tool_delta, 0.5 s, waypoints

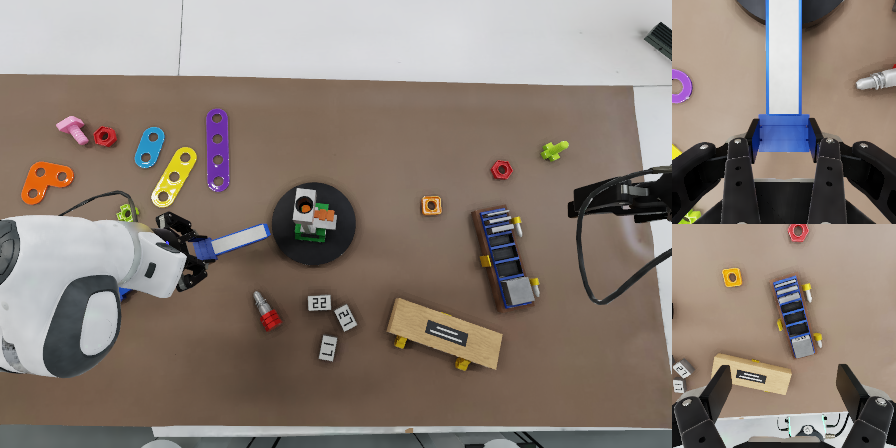R 367 433 84, -1 100 0, 100 1 -8, 88. L -244 658 51, 24 97 9, 35 0 -94, 46. Camera 765, 2 99 16, 100 -2 0

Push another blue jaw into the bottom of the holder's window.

L566429524484510550460
